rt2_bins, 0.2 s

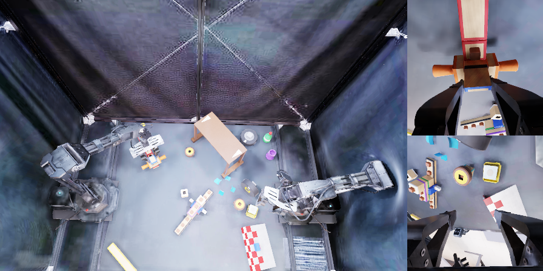R -50 -275 184, -11 41 -91, -33 -87 -35, 57. L 184 216 84, -22 -13 -97, 51 -86 0, 31. Camera -228 6 1245, 42 -3 -91, 1 -100 3

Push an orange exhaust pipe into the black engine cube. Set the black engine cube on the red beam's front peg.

0 128 128 128 128 128 128 13 128 128 126 128 128 128 180
